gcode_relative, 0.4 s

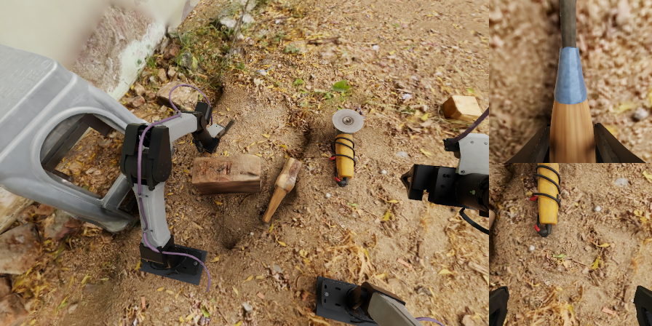R 275 -331 351, 48 -1 -88, 3 -100 2, 90. L 445 287 14, 9 -2 -100, -34 -94 -1, 29. Camera 65 -3 781, 40 15 -90, 20 -98 -8

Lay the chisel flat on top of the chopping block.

T2 G91 G1 X1.2 Y-0.2 Z85.3 A-0.2 B-0.8 C-10.5 S0.0
